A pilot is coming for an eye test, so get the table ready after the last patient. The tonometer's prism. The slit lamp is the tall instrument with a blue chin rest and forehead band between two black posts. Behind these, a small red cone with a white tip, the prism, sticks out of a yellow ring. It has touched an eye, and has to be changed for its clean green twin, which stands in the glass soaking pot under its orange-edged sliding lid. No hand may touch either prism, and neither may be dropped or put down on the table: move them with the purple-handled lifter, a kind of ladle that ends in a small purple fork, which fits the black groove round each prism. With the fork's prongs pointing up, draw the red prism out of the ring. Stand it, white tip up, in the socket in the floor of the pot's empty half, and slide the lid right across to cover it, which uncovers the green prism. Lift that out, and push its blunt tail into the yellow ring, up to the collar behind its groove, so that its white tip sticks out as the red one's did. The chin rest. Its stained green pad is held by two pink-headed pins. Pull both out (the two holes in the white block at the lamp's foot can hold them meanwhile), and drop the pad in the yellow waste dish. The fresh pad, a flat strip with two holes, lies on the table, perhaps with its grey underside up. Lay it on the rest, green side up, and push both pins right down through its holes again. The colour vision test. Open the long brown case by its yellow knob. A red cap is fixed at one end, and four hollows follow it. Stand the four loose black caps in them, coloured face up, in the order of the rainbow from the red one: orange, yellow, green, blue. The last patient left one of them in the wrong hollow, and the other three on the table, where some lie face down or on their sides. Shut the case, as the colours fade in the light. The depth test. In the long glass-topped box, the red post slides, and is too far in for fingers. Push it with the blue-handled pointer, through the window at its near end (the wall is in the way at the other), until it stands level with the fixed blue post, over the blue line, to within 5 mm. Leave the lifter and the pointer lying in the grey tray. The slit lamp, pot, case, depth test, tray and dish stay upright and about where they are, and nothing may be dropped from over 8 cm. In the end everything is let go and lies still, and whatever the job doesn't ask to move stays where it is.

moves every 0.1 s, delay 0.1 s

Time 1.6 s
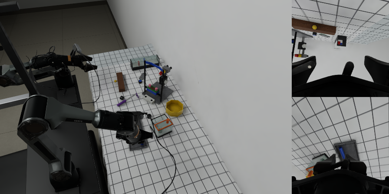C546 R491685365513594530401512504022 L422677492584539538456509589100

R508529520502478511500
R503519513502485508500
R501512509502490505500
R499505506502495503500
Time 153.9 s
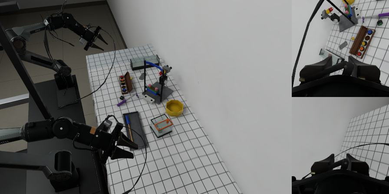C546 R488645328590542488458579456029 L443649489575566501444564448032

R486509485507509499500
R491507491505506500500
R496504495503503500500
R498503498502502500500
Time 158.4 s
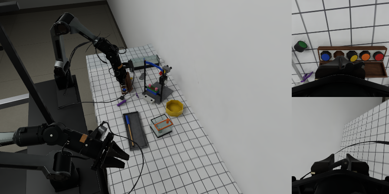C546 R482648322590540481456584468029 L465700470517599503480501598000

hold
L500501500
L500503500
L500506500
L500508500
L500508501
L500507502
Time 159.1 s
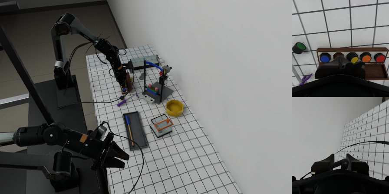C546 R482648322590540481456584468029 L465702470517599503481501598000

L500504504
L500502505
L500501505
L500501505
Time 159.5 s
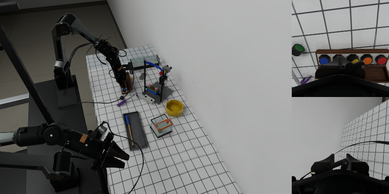C546 R482648322590540481456584468029 L465703470517599503481501598000

L499501505
L499500504
L499500504
L500500504
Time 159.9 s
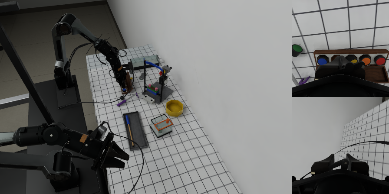C546 R482648322590540481456584468029 L465704471517599503481500598000

L500499504
L500499504
L500499503
L500499503
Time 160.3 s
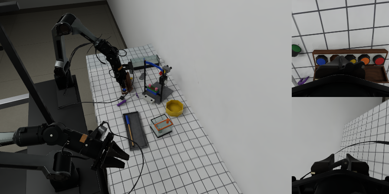C546 R482648322590540481456584468029 L465704471517599503481500598000

L500499504
L500499505
L499499505
L499499505
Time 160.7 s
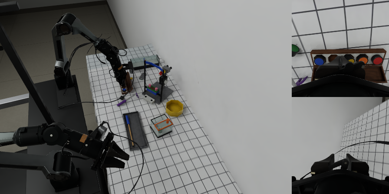C546 R482648322590540481456584468029 L465704472516599503481500598000

L499499506
L499499506
L499498507
L499498507
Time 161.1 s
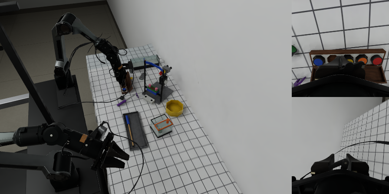C546 R482648322590540481456584468029 L465704473516599503482500598000

L499497504
L499497502
L500492499
L500487498
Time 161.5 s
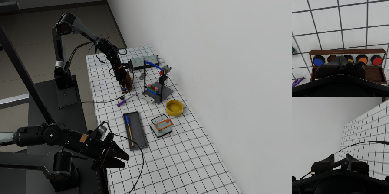C546 R482648322590540481456584468029 L464704474516599503482500598000

L500480498
L500475498
L501476498
L502479497
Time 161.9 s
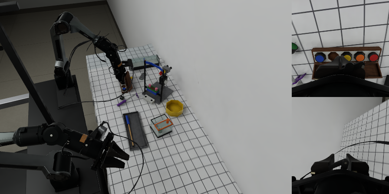C546 R482648322590540481456584468029 L464700474516599503481500598000

L502486497
L502490497
L502493498
L502493498
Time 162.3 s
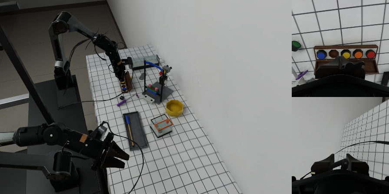C546 R482648322590540481456584468029 L464697474516599504481499598000

L502493498
L502493498
L502494498
L501497498
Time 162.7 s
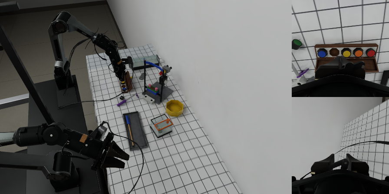C546 R482648322590540481456584468029 L464696474517599503481500598000

hold
hold
hold
hold
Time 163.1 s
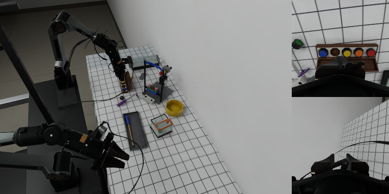C546 R482648322590540481456584468029 L464695474516599503481500598000

L499499505501501498500
L498497509503501497500
L496495520508504491500
L493494530513506487500
L494493533516511480538
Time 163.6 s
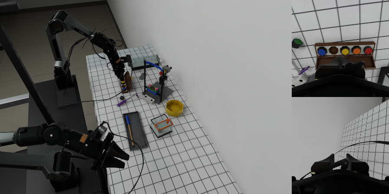C546 R482648322590540481456584468029 L464693476522597506483498599000

L498492531517515475538
L502495512512523473528
L504498494507529473508
L506501473500533476500
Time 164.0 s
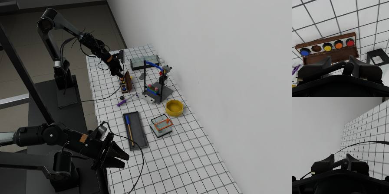C546 R482648322590540481456584468029 L462691484548586515498484599037

L507503459497535478500
L504505446492535482500
L501507440489535486500
L494512440487532492500
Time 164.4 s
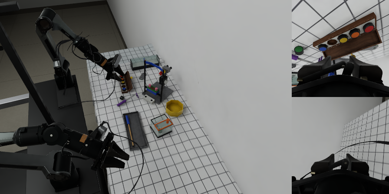C546 R482648322590540481456584468029 L465691472569572490530485594037

L489514442486528498500
L487514453487521501500
L486513463489516503500
L488510474492512503500
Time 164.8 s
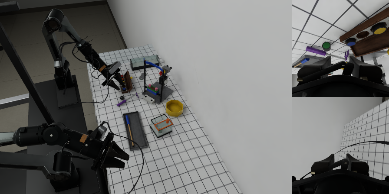C546 R482648322590540481456584468029 L464694456565565462555494583037

L489508481494508503500
L491506488496505503500
L493505492497503502500
L494504494497502502500
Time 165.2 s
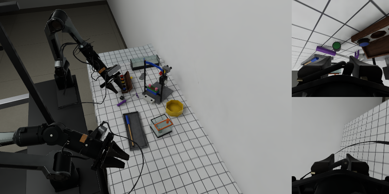C546 R482648322590540481456584468029 L462695451561564454561498579037

L495504495498502502500
L495504496498502502500
L495504496
L496503497
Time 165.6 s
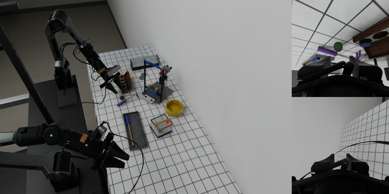C546 R482648322590540481456584468029 L462696450560564453562499578037

L497502499
L497502500
L498502500
hold
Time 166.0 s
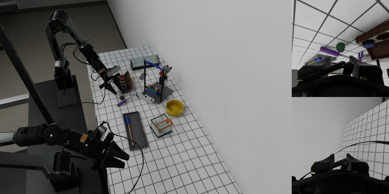C546 R482648322590540481456584468029 L461696449559564451563501578037

hold
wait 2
L502504499
L503507498
L506514497
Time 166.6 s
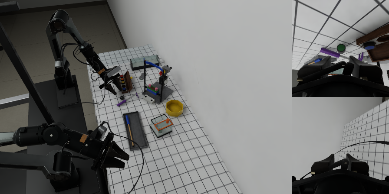C546 R482648322590540481456584468029 L461697449559565451563502578037

L509519494
L509519494
L510515494
L510508496501500497500
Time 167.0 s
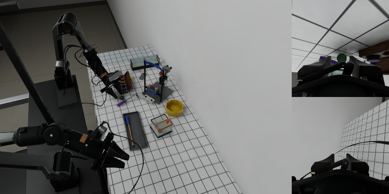C546 R482648322590540481456584468029 L462704448558566452562503578037

L510504496501500497500
L509499498500500497500
L508497498500501497500
L507496498500501497500
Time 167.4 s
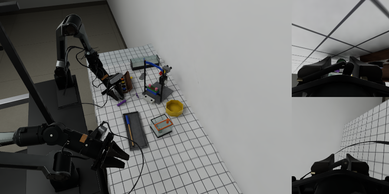C546 R482648322590540481456584468029 L463707448558566452562503579037

L506496499
L506497499
L506497499
L505497499
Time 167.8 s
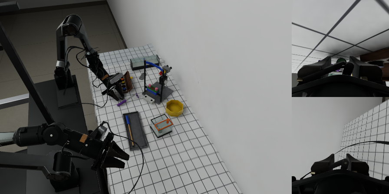C546 R482648322590540481456584468029 L463707447559565452562502578037

L503498499
hold
hold
hold
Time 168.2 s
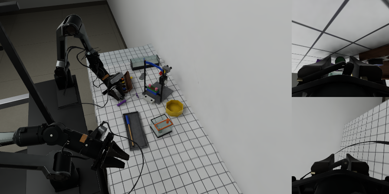C546 R482648322590540481456584467029 L464706447559565452562501578037

L500500500500500500463
L500500500500500500463
L500500500500500500477
L500500500500500500480
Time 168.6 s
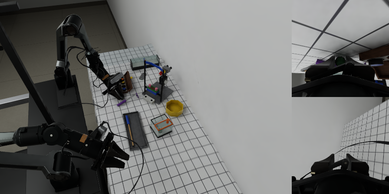C546 R482648322590540481456584467029 L464706447559564452562501578021

L500500500500500500480
L500500500500500500480
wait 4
L500496500
L500492500
L500483501
L500476501
L501474506501497501490
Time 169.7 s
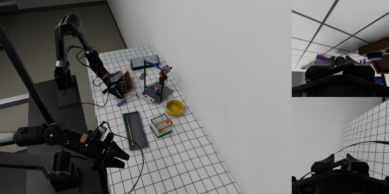C546 R482648322590540481456584467029 L465703447560563451562501578021

L502475513501493502490
L506480529501483503490
L510485542502475504490
L510489556501467505490
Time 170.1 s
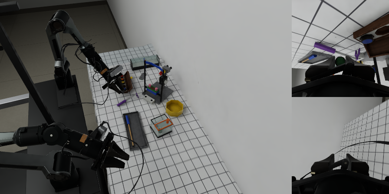C546 R482648322590540481456584467029 L466695450563564457556501583021

L509491564500462506490
L503492565498460508490
L497494562496459510490
L491495557493460511490
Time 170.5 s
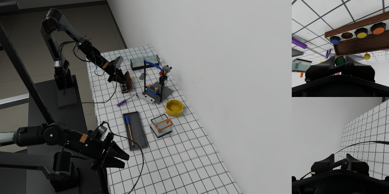C546 R482648322590540481456584467029 L469692468571568483521503598021

L487497553491460512490
L483498549489459511490
L481498546488458511490
L479498542487457511490
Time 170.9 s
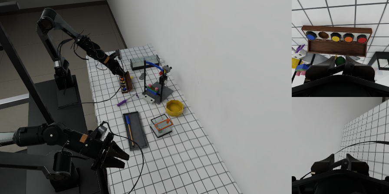C546 R482648322590540481456584467029 L465691484564576506478512597021

L477497539487457511490
L476499530485458512490
L475501521483459512490
L477504507479461513490
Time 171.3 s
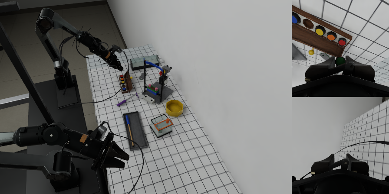C546 R482648322590540481456584467029 L460690495549585520436519575021

L479506497477462514490
L484508485473465516490
L489509476471467516490
L497509467469469516490
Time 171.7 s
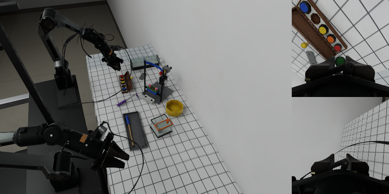C546 R482648322590540481456584467029 L456691493530595513411523539021

L503508460467471516490
L510507456467473516490
L515506454467476515490
L517508459472480514490
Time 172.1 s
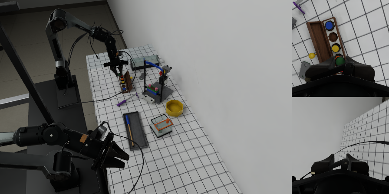C546 R482648322590540481456584467029 L460693480516598486401517502021

L516509464475483512490
L509513476483488509490
L504515485489493507490
L499513493494496505490
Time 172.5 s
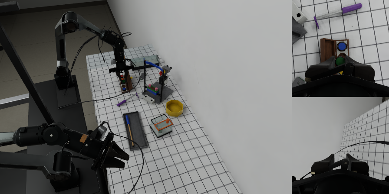C546 R482648322590540481456584467029 L466697470511593465402505482021

L498510497497498503490
L498505499
L497503500
L495502499
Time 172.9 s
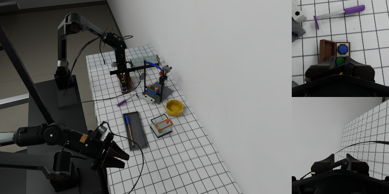C546 R482648322590540481456584467029 L466700469510592463402502479021

L495501499
L495501499
L495501500
L495501499
L496501499
L497500499
hold
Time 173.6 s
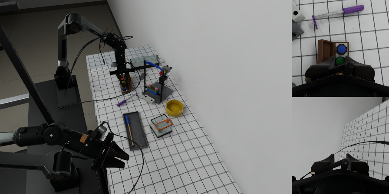C546 R482648322590540481456584467029 L466700469509592462402501479021

hold
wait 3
L501496499
L501493498500501500490
L502490496500502500490
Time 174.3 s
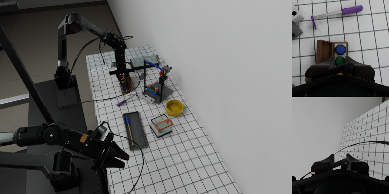C546 R482648322590540481456584467029 L465700469508592462402500480021

L504487496
L505492498
L505499498502502498490
L505503499502501498490
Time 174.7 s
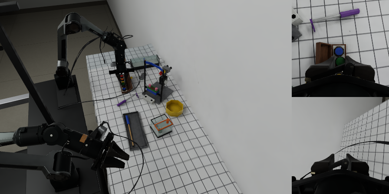C546 R482648322590540481456584467029 L465699468507592461402499481021

L505505500
L505505501
L504504501
L503503500
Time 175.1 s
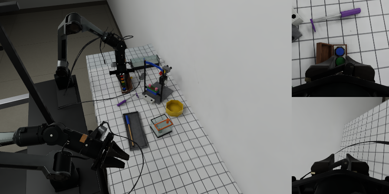C546 R482648322590540481456584467029 L465700468507592461402500481021

L503502500
L502502499
hold
hold
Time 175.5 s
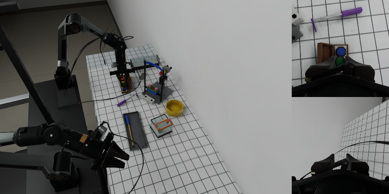C546 R482648322590540481456584467029 L466700467508592462402501481021

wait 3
L500501500
L500503500
L499505500
L500505500
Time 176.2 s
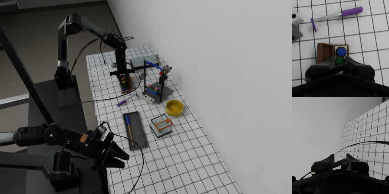C546 R482648322590540481456584467029 L466701467508592462402501481021

L500503500
L501502498
L501502497
L501504496
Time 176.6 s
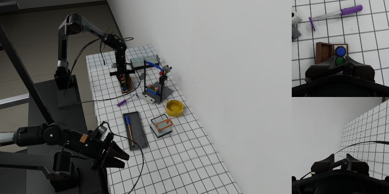C546 R482648322590540481456584467029 L466702467508592463402501482021

L501505496
L501505496
L500506497
L500506498
L500506498
L500506498
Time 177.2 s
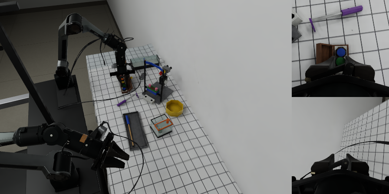C546 R482648322590540481456584467029 L466702467508592462402501482021

L500506499
L499506498
L499506498
L499506498
L499506498
L500505499
L499504499
L499502499
L500500499
L499497499
L500494499
L500492499
L500491499
L500491498
L501491497
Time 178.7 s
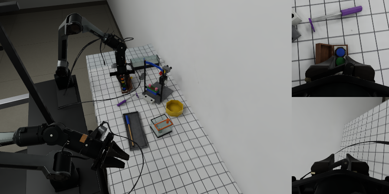C546 R482648322590540481456584467029 L465701467507592462402500482021

L502492496
L503493495
L503493495
L503493495
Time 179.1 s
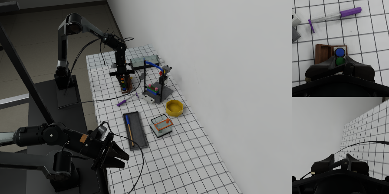C546 R482648322590540481456584467029 L465701466507592463402500482021

L503494496
L503494497
L503493498
L503494499
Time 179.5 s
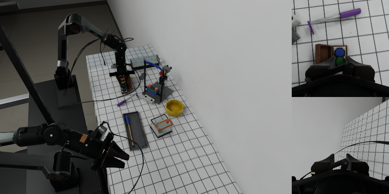C546 R482648322590540481456584467029 L465701466507592462402500482021

L503494499
L503494499
L502495499
L501497499
hold
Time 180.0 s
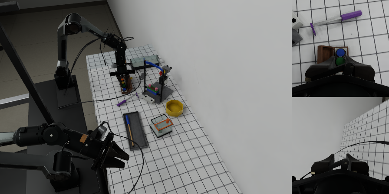C546 R482648322590540481456584467029 L466700465508592462402501482021

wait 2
L500501501
L500502501
L500503501
L500504501
L500505501
L500506501
L500507501
L500508501
L500509501
L500510501
L499510500
